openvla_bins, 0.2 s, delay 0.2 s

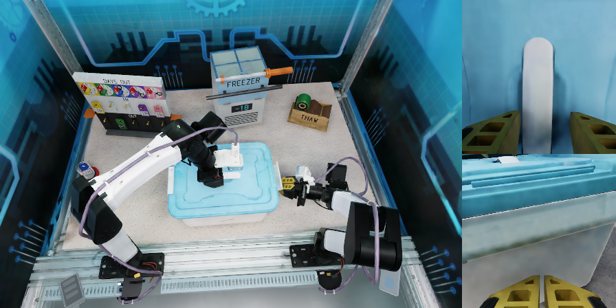R 161 104 917, -96 -15 23, 26 -80 55, 0. L -36 66 839, 36 48 80, 9 84 -54, 36. Camera 945, 0 -53 -85

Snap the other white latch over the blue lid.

128 128 128 129 128 128 0 128 128 128 128 128 128 95
